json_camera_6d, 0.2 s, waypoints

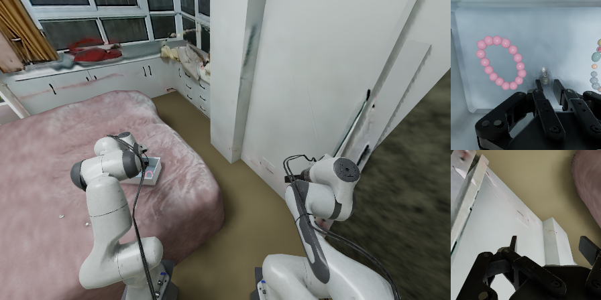R 328 140 811, 1 25 97, -100 -3 2, 88. L -597 145 1285, -4 68 73, -100 -7 1, 23. Camera 1080, 3 -69 -73
{"right": {"position": [0.328, 0.140, 0.811], "rotation": [-0.030, 0.967, -0.255, -0.999, -0.026, 0.019], "gripper": 0.088}, "left": {"position": [-0.597, 0.145, 1.285], "rotation": [-0.053, 0.727, -0.685, -0.998, -0.066, 0.008], "gripper": 0.023}}

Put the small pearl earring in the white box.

{"right": {"position": [0.328, 0.140, 0.811], "rotation": [-0.030, 0.967, -0.254, -0.999, -0.026, 0.019], "gripper": 0.088}, "left": {"position": [-0.595, 0.133, 1.269], "rotation": [-0.057, 0.720, -0.692, -0.998, -0.067, 0.013], "gripper": 0.024}}
